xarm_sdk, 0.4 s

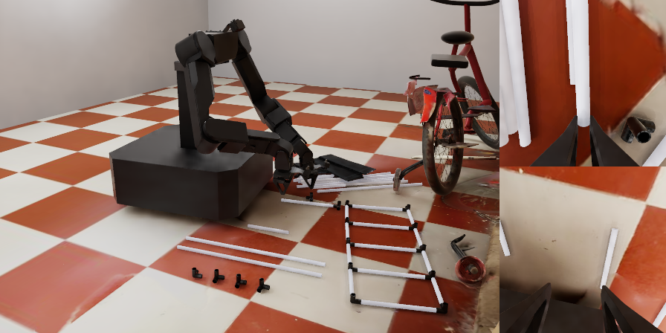R 480 -188 174, -1 18 -98, 2 -98 -18, 52. L 510 192 41, 18 10 -98, 47 -88 0, 12. Base. Camera 913 -1808 878, -32 88 -34, 94 34 0
right.set_servo_cartesian([480.2, -187.9, 174.5, -169.8, 0.6, 1.0])
right.set_gripper_position(440)
left.set_servo_cartesian([510.0, 191.9, 41.2, -179.9, -11.8, 28.2])
left.set_gripper_position(101)
base.move(0.0, 0.0, 0.0)

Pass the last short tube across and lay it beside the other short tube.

right.set_servo_cartesian([520.9, -152.8, 240.3, -150.6, -4.8, 2.5])
right.set_gripper_position(446)
left.set_servo_cartesian([504.3, 104.5, 99.3, -192.0, -12.9, 20.5])
left.set_gripper_position(0)
